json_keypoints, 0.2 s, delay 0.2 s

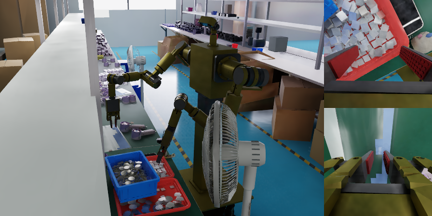R 587 -312 34, 1 -1 -100, -100 -3 -1, 23. L 443 269 46, 25 -17 -95, -59 -81 -2, 83. Camera 949 1676 891, -32 -88 -34, -94 34 0
{"right": {"points": [585.7, -311.0, 154.3, 608.1, -311.0, 34.5, 565.0, -312.3, 34.1]}, "left": {"points": [413.2, 289.2, 160.5, 412.7, 227.8, 45.3, 473.7, 310.8, 46.9]}}

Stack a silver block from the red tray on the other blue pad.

{"right": {"points": [585.8, -311.0, 154.5, 609.3, -310.9, 34.7, 564.1, -312.3, 34.3]}, "left": {"points": [412.6, 291.1, 156.3, 429.5, 250.1, 42.1, 458.3, 289.6, 42.7]}}
